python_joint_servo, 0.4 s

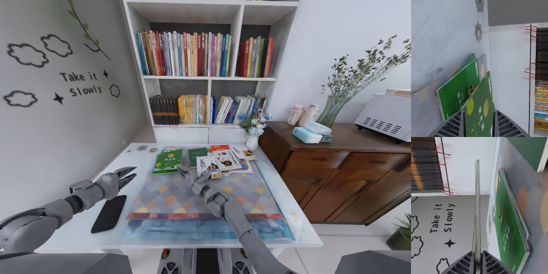R joints -74 2 -21 -84 83 -22 6, 423 176 76, 72 69 -6, -5 -4 -100, 5. L joints 102 5 -45 -127 -129 41 41, 316 385 150, 91 -17 -37, 37 -7 93, 30. Base. Camera -120 24 609, 87 -2 -49, -1 -100 2
right.servo_j([-1.287, 0.036, -0.372, -1.462, 1.454, -0.385, 0.105])
right.gripper.move(0.005)
left.servo_j([1.779, 0.086, -0.784, -2.220, -2.251, 0.711, 0.721])
left.gripper.move(0.030)
base.move(0.000, 0.000, 0.000)

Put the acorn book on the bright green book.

right.servo_j([-1.207, 0.092, -0.393, -1.360, 1.437, -0.364, 0.046])
right.gripper.move(0.000)
